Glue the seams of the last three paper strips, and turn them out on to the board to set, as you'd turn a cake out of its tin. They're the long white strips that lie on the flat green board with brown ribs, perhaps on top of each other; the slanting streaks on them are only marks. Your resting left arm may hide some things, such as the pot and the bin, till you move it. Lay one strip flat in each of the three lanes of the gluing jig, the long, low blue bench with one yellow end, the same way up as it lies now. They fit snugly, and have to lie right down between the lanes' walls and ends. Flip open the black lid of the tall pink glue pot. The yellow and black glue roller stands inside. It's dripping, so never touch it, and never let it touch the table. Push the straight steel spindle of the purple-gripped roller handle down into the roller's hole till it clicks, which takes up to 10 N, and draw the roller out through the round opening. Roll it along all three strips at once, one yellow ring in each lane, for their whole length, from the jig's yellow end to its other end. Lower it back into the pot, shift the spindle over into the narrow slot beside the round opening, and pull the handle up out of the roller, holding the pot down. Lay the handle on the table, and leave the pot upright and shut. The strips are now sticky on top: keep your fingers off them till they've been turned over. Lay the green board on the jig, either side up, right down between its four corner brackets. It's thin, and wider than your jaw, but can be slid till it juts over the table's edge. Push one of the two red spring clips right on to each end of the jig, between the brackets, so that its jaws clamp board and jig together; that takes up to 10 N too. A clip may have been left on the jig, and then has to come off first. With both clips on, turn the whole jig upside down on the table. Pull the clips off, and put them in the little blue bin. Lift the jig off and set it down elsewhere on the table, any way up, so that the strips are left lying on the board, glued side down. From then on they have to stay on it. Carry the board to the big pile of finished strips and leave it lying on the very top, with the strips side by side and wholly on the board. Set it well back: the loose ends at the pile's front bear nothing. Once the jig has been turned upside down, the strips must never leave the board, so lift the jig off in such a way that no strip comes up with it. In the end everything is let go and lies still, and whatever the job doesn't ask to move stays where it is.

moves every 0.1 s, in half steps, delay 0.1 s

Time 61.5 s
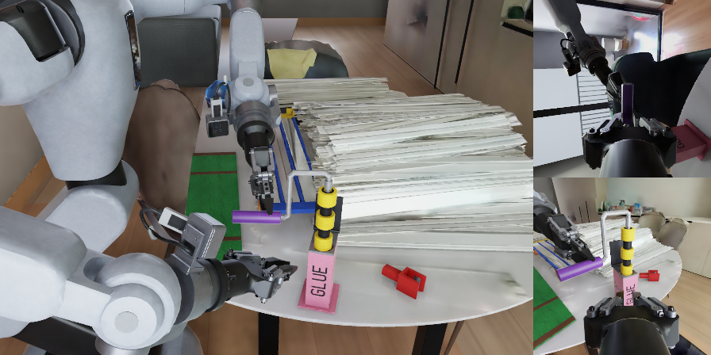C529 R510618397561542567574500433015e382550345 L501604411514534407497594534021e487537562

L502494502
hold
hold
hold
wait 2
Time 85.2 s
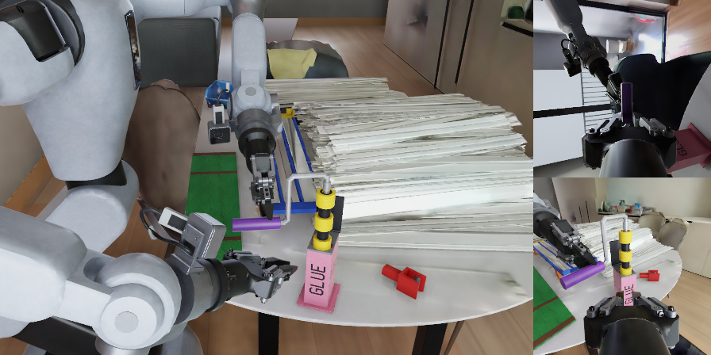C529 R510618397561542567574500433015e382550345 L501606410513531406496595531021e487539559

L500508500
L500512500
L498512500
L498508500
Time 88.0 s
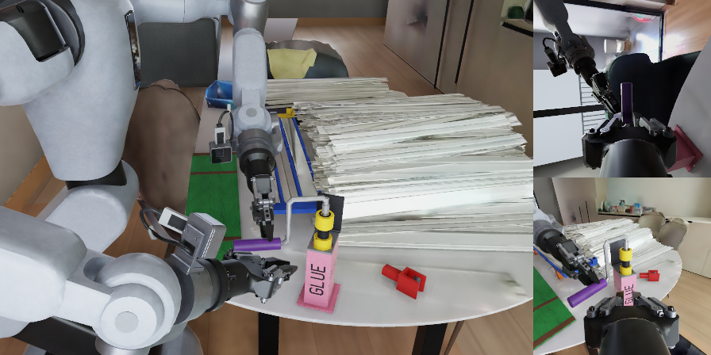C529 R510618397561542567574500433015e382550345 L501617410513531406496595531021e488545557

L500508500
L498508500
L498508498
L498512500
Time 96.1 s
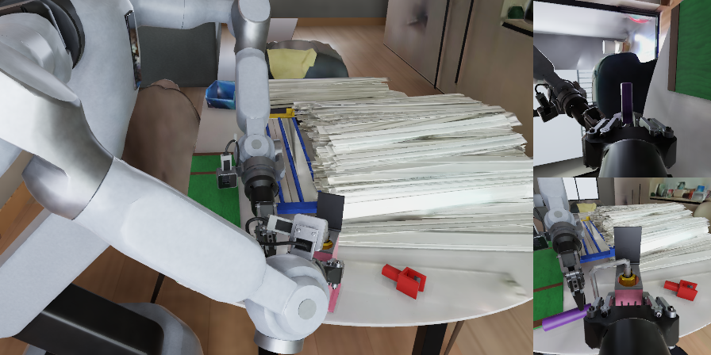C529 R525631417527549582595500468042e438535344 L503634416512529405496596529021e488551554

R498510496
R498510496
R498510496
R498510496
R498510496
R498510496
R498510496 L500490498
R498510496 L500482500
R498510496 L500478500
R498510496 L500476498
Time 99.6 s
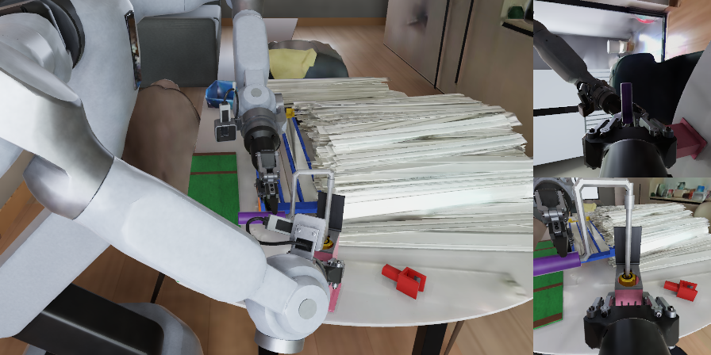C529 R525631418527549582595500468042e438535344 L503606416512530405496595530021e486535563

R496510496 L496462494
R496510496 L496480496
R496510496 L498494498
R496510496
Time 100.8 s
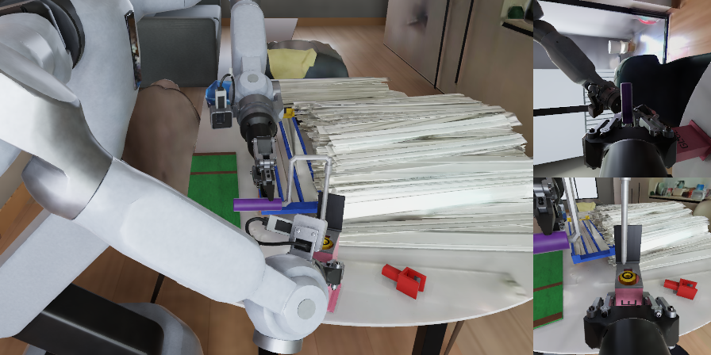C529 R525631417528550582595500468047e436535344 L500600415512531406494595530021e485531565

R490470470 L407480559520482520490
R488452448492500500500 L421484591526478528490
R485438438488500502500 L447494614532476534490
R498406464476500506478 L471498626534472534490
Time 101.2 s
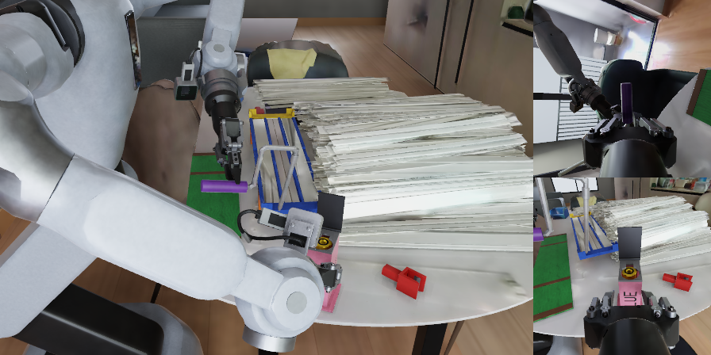C529 R521626408526556579595502468053e428536341 L486600431519550415471585544021e478523575

R508386494464500510478 L473496624532472532490e425460579
R522358536456496508484 L475500624534472532490e425466571
R522360550450496510495 L479498622534470532490
R525392574456494508500 L483496622532470530490
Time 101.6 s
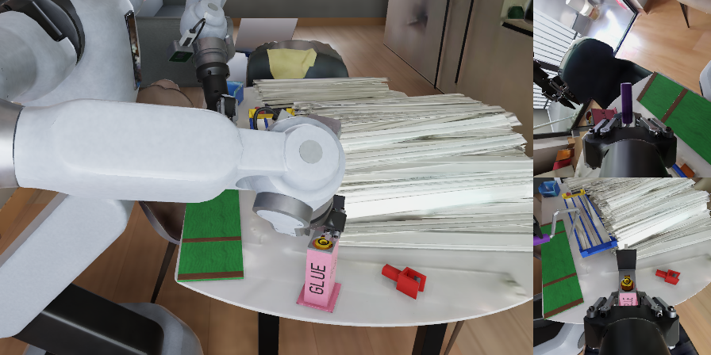C529 R521606407519578559594503466032e422535341 L481602458518575436440560553021e463513591

R529430584462496508500 L483500624532470532490
R527474588470498510500 L483502626534470532490
R531492590476498506500 L487504628534470530490e440456519
R518530554482498506500 L489506626530472528490e440458517
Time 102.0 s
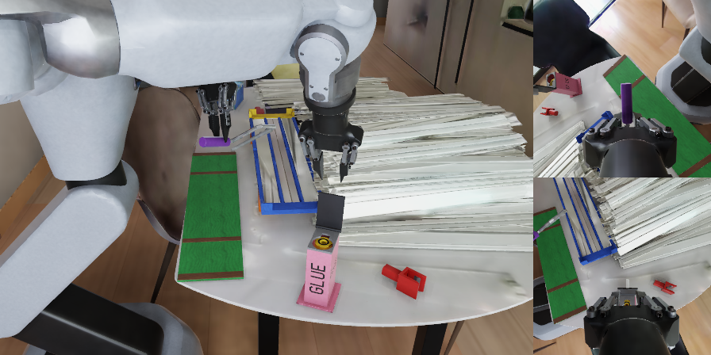C529 R527593425512591539595501468031e441518348 L476603484508591460418529549021e450507599

R512548520486500502500 L491510630528472528490
R504562504e524480522 L489512630526474524490
R494562498e514482516 L491512628524478522490
R486540468 L487516628520480520490e440488519
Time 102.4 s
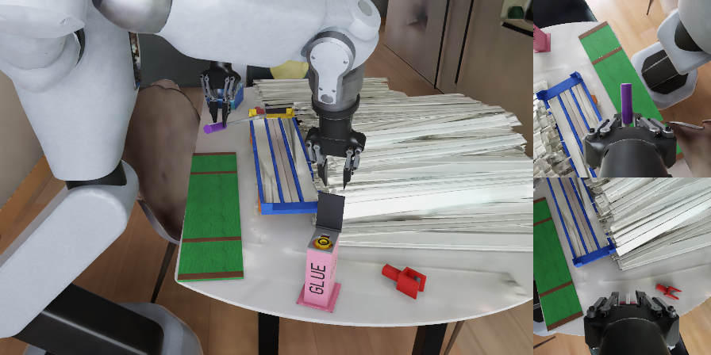C529 R530603430511594532595500468031e450507356 L472606511494598480407502537021e438502603

R480518450 L491518628518482516490e436492521
R483512442 L487520630516486514490
R480516446e466490488 L487522628512486512490
R482528454e476486496 L487522626510486512490
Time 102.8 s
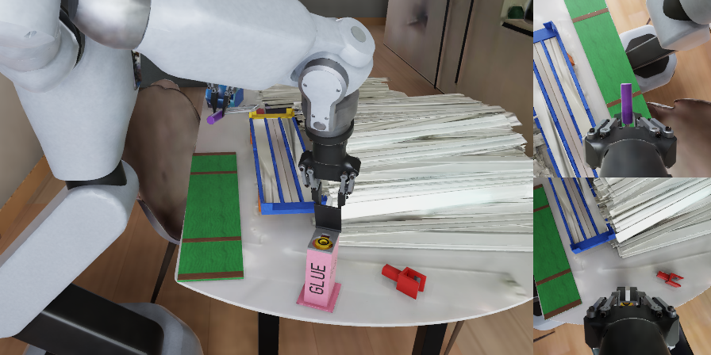C529 R526608420510594532595500468031e445509353 L469610538484598492404487526021e426503608

R486540456 L487522626508488512490e438510515
R488538470 L487524626508488510490e446498508
R492528484 L487524632512488510490
R498520492e506486508 L485524628510488510490
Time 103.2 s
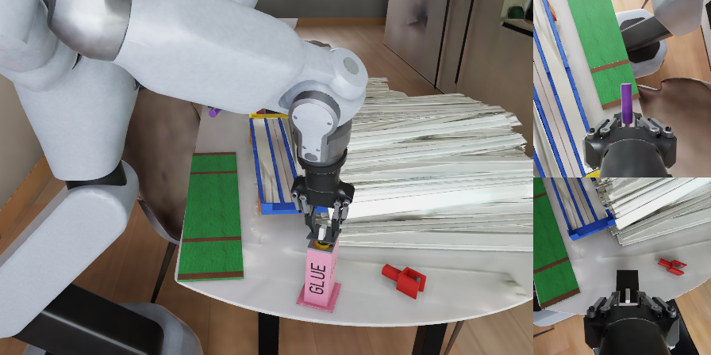C529 R523615413511594532595500468031e442508352 L466615564477597497404478518021e414506612

R498518494e510482512 L487522628510488510490
R500508494 L487524628510488510490e498464486
L487524630510488510490e516446478
L485540614512490510490
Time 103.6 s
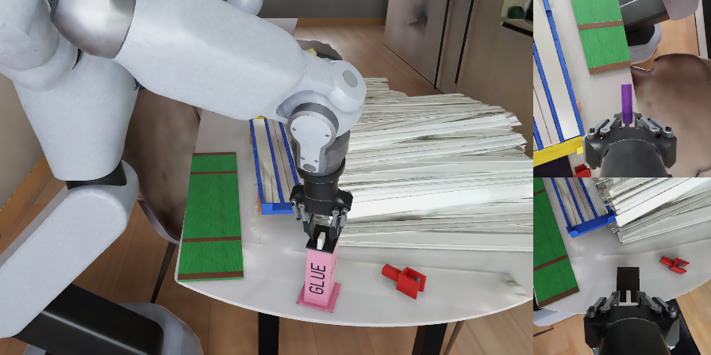C529 R523617412510594532595500468031e443506353 L464620590470595502405470510021e410506612

Re506482510 L487564586508492508490
Re506478514 L490582544504496506490e548516500
R500502496 L496590516e554518500
L494576504
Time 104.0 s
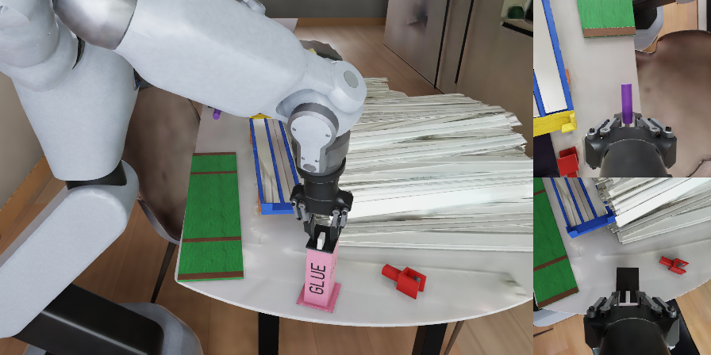C529 R523617413511594532595500468031e444504354 L463633604466594505406466504021e417506611

L494566502
L498546500
Re506484512 L498532500
Re506484510 L502516500
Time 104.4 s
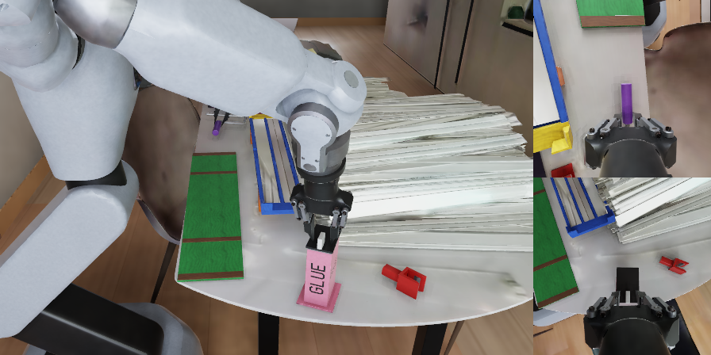C529 R523617413511594532595500468031e444504355 L462645604465594505406465504021e423511612

R498502496 L500504500
hold
hold
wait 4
L500500500500500500514
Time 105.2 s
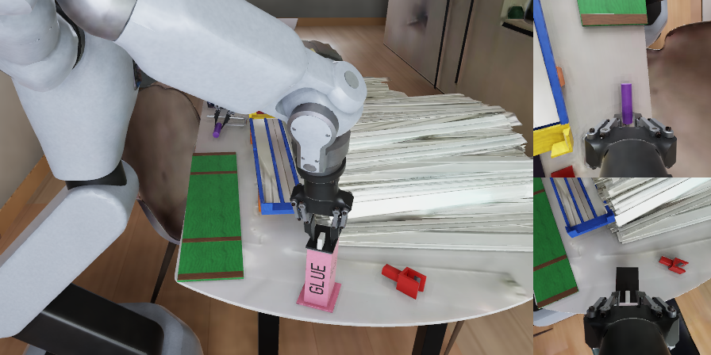C529 R523617412511594532595500468031e445502356 L462646604465594505406465504021e424512612

L500500500500500500510
L500500500500500500507
hold
hold
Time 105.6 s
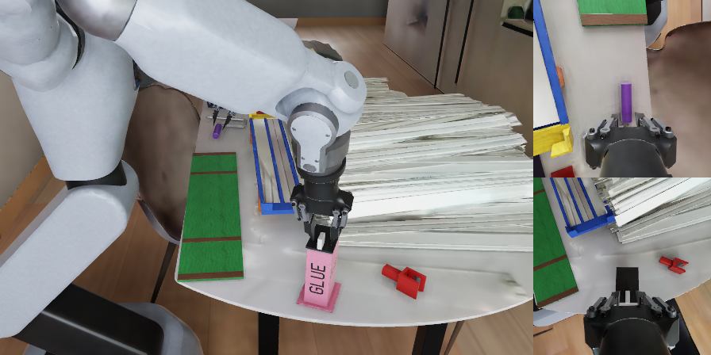C529 R523617412511594532595500468031e443502355 L462646604465594505406465504030e424511612

hold
R494478488 L508478500
R490456476 L514458498
R470446462506490482505 L520446468496496490530
R446448448508482464505 L517442440490494484530
R434474461510480464500 L503468402484490476520
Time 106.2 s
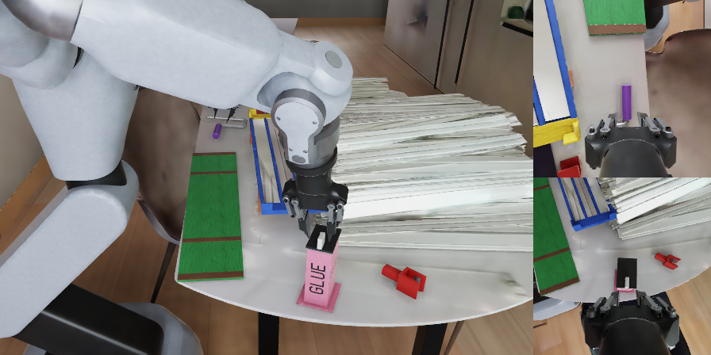C529 R519610404517593532596492472033e431503351 L465638601469595503405469503047e419509612

R448484488512480466500e380494495 L497492434490492482505
R438498481512478458500e392430531 L483506420486494484500
R448502478506486472500 L494504448492494486500
R434508471508484470500 L485504424488494484500
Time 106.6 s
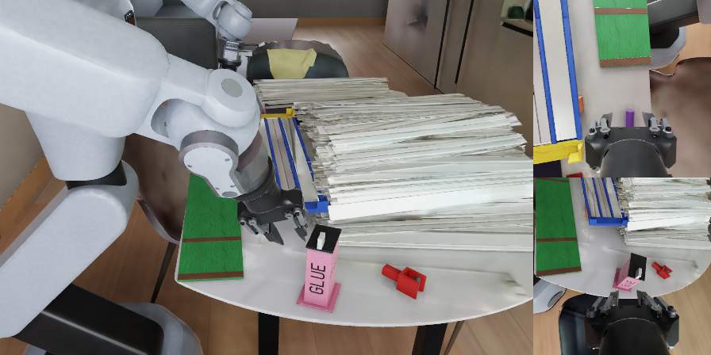C529 R509608398535584542594468485035e405503348 L465636586483598494401483499060e407508613

R428504467512474450500 L491506400484488474500
R406524463512474448500 L481522404484490478500
R412532475514474446500 L481540428490494486500
R420544487516474446500 L486546460494496496500
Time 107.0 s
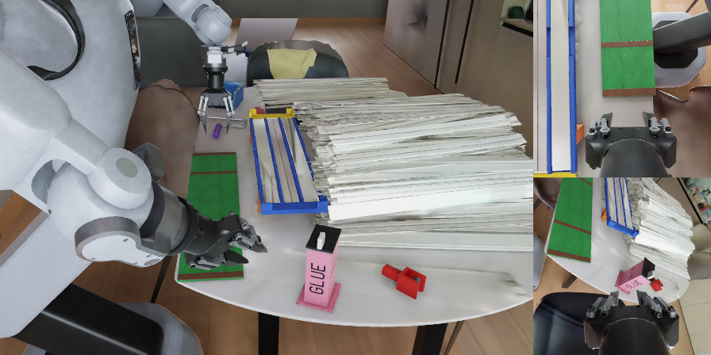C529 R494610393553563557577437499035e393499353 L464639569500599484400499493060e401507613

R426554495514472446500 L490544482
R428570513515470442500 L498526500
R428582523517468438500e576618447 L500508500
R424594531517464436500e634632445
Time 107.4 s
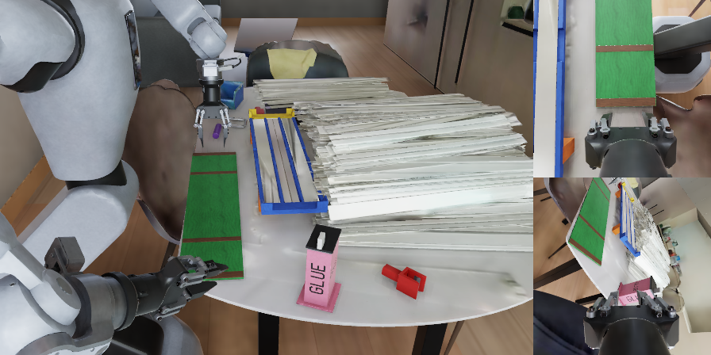C529 R482620393560536572548412504035e392516346 L462646565501598482400499492060e402514615

R416602537517460434500e674656460
R426610535513464444500e678666484
R442616529508472460500e646666509
R478592514502484480500
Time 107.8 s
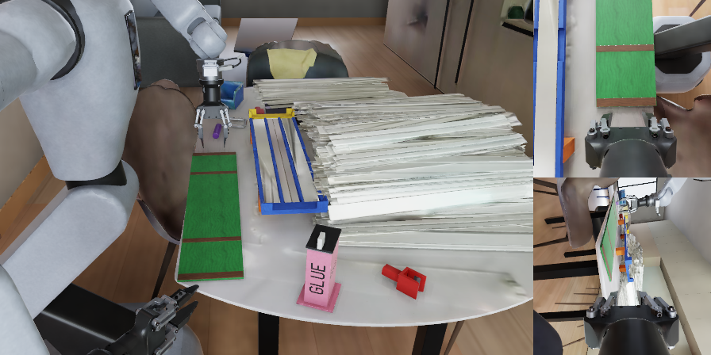C529 R470637401551504586508400500035e417542340 L462646565501598482400499492060e402514615

R502564500498494490500
R508530494500500494500
R508508496
R508498494
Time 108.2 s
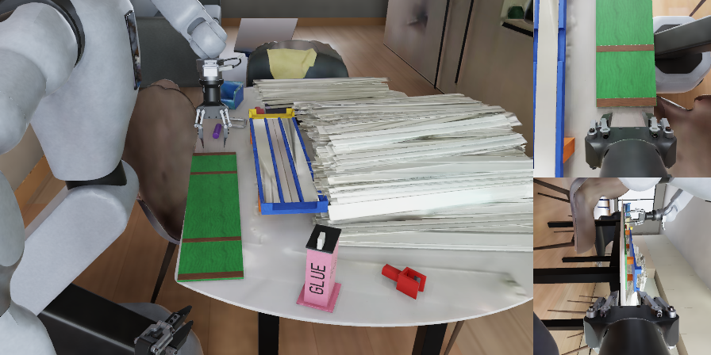C529 R468648402546500589501400500035e422558342 L462646565501598482400499492060e402514615

R508498498
R506500498
R506498498
R506498498
R506498498
R506498498 L502512498
R506498498 L504524496
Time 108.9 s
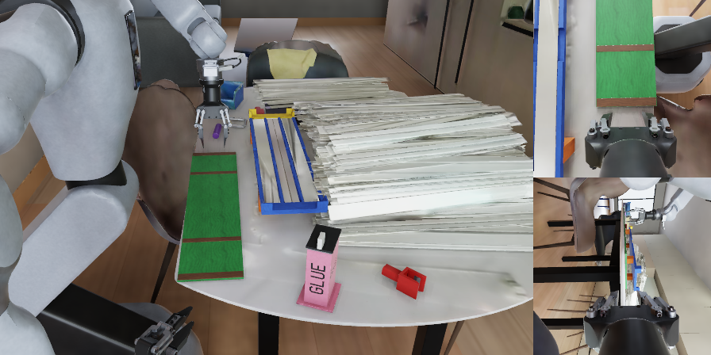C529 R468648402547500589501400500035e422558342 L463646565501598483400499492060e402514615

R504500498 L500518484
L500508478
L502502468
L502500462
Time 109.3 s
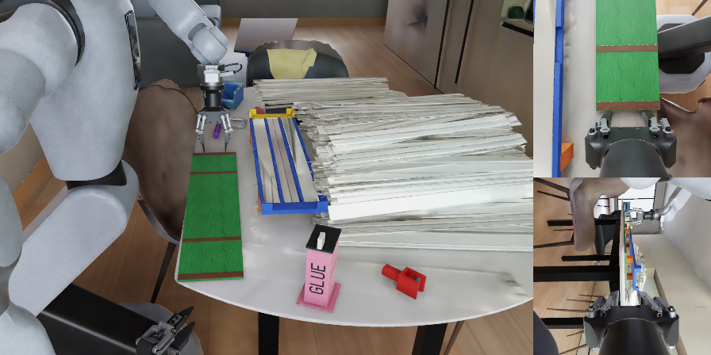C529 R469648402547500588500400500035e422558342 L463649563501599483400499491060e402521617

L500500448
L501500438
L501500430
L501498430
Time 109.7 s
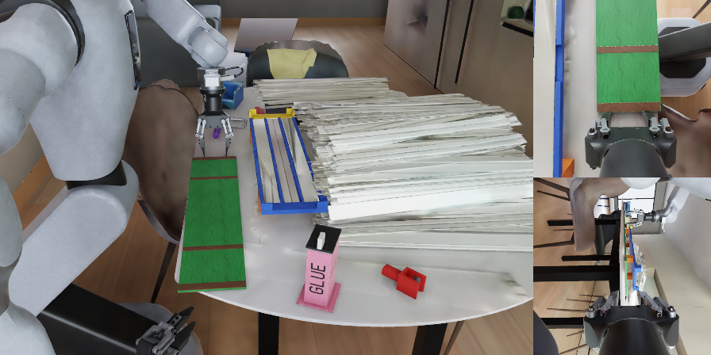C529 R469648401547500588500400500035e422558342 L464649555501599484400500491060e401534618

L501498440
L502500452
L502500474
L498500486
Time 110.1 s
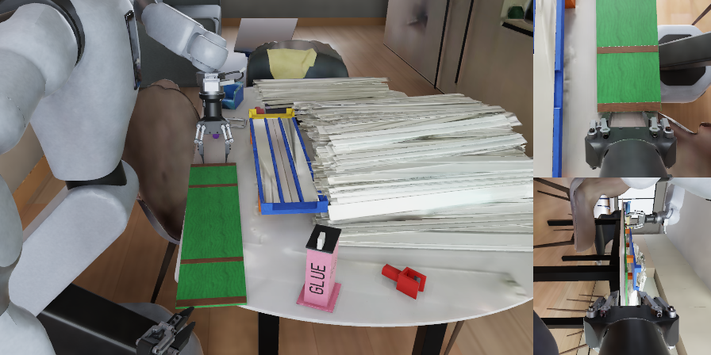C529 R469648402547500588500400500035e422558342 L465649545501599483400499491060e400552618

L496500496
L498500496
L496500496
L498500496
L498500496
L498500496
L498500496
L498500496
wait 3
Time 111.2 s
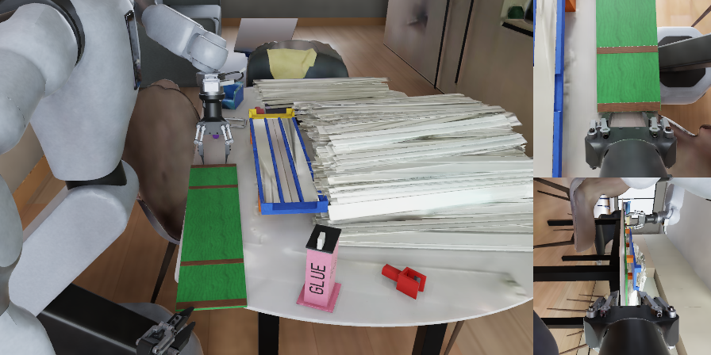C529 R469648402547500588500400500035e422558342 L465649544501598482400499491060e400552617

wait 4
R512500514498500500494 L500476508500500500480
R522502526498498498494 L502452518500500500480
R526494534 L512420542504500498486
R522496536 L513402558
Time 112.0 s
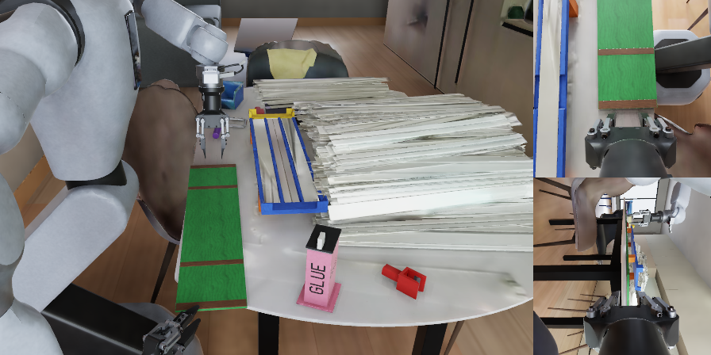C529 R471649404546501589500400501030e422558342 L464642545500598481400498491042e400542618

R518496534 L527424594508502496500e502292464
R518494532 L531452622510500498500e490354458
R510494520 L531472638512498500500
R504494508e490504500 L535480636512498500500
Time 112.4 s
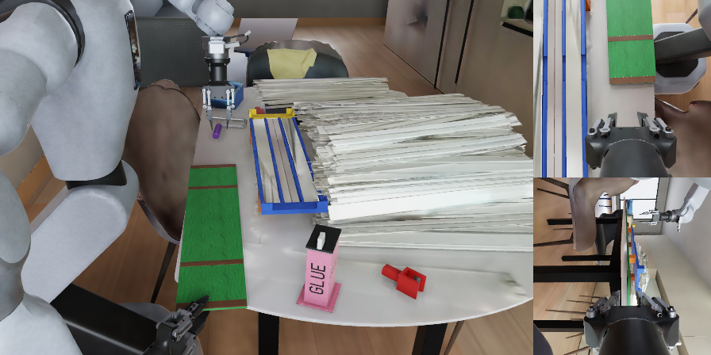C529 R474649411546501589500400501030e422559342 L468629563500599484400499493040e400508613

Re488504500 L535484636510496500500
L535482636510496500500
L535482638510498500500
L535482636510498498500
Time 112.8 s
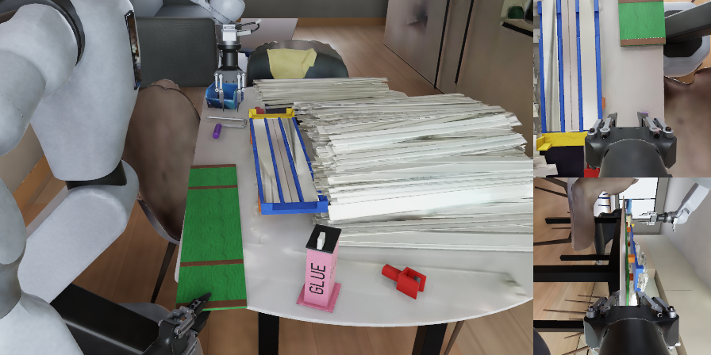C529 R475648411546500589499400501030e421559342 L475625589500599490400499493040e399502610

L533482636510498498500
L531482634508498500500
L537486634508498500500
L539490634510498500500e532524510
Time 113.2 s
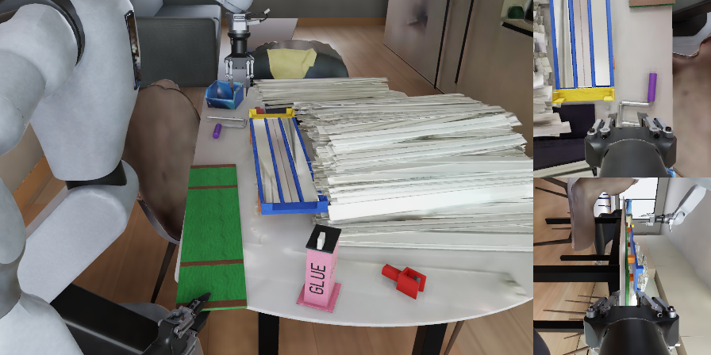C529 R475648411546500589499400501030e421559342 L480622615499600495400499494040e402503611

L541514610508496498500e538538514
L541536590506498498500
L537562558
L538572542
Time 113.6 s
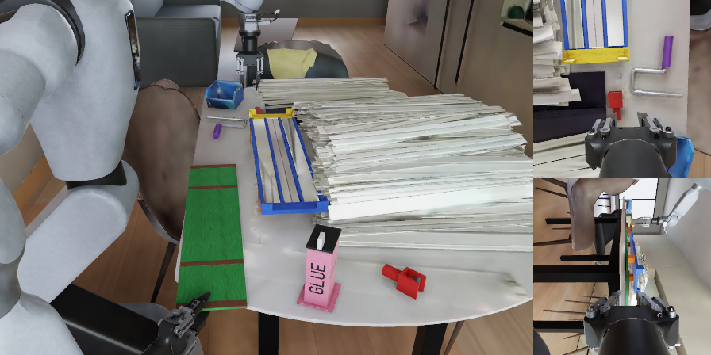C529 R475648411546500589499400501030e421559342 L488627635500600500400500494040e409511614

L530562526
L522546520
L514520512
L506504508
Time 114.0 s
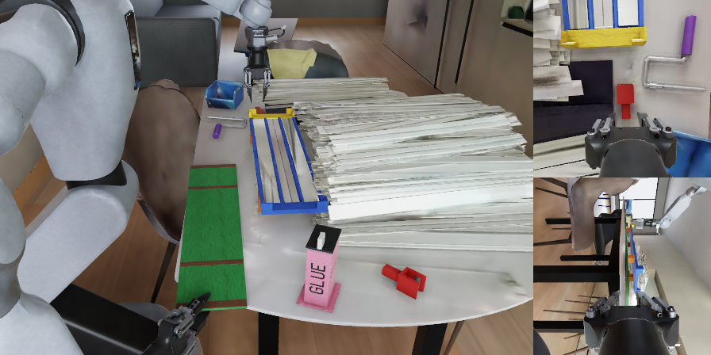C529 R475648411546500589499400501030e421559342 L493638640500600500400500493040e418517615

L506498502
L506498500
L506498500
L504496500
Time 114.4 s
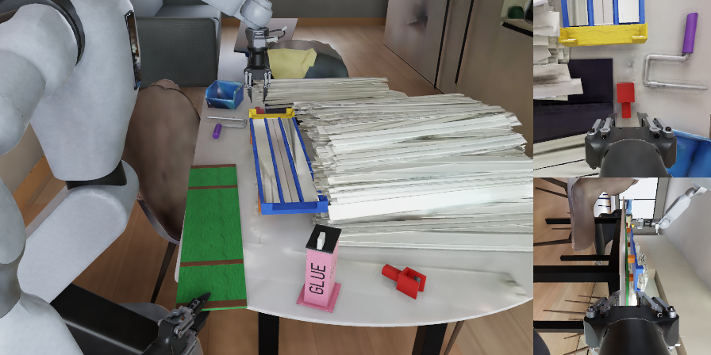C529 R475648411546500589499400501030e421559342 L493639640500600500400500493040e419517615

L504496500
L504498502
hold
hold
L504496500
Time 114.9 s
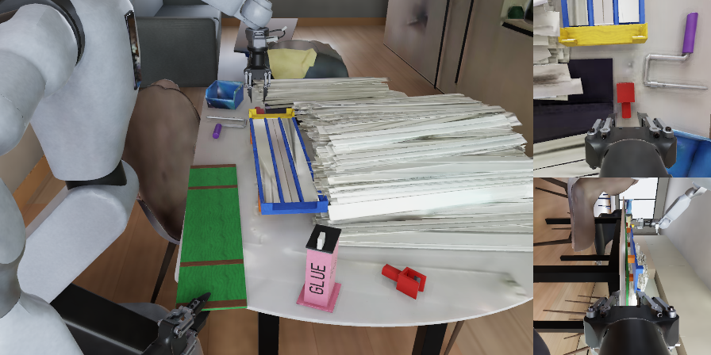C529 R475648411546500589499400501030e421559342 L493639641500600500400500493040e419517615

L504496500
L504498500
hold
hold
L504498500
L504498500
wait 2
R500500500500500500470
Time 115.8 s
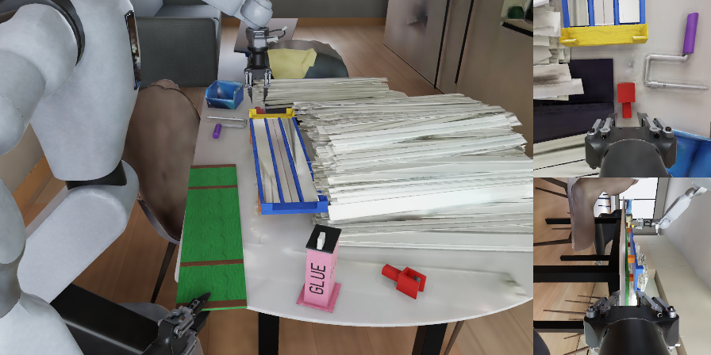C529 R475648411546500589499400501030e421559342 L494639640500600500400500493040e419517615

R500500500500500500470
R500500500500500500481
R500500500500500500494
R500500500500500500494
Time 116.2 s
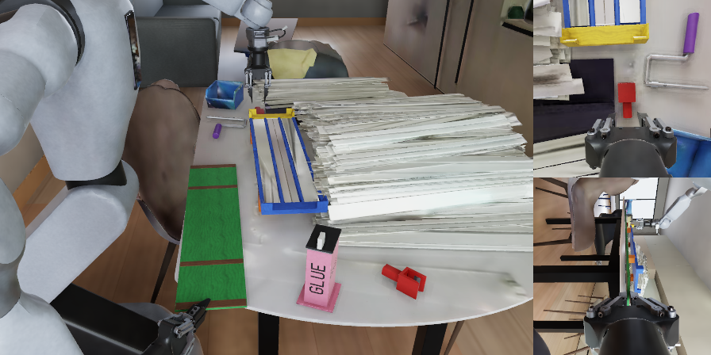C529 R475648411546500589500400501006e421558342 L494639641500600500400500493040e420517615

R500500500500500500494
R502484500502500500494 L500512500500498500500
R502468500504500500494 L500526500
R504456502 L496534500
R506450504 L496536500
R508438506 L498530500
